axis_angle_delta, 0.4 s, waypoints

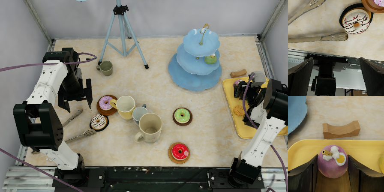R 428 -405 26, 98 11 -19, 11 -99 -1, 47. L 249 308 145, -5 0 -100, 22 -98 -1, 79. Camera -172 9 979, 49 4 -87, 1 -100 -4

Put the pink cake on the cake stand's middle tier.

right position: -0.2 -0.1 1.0; rotation: -0.03 -1.00 0.01 0.4; gripper: 4.1
left position: 0.0 0.0 0.0; gripper: 8.0
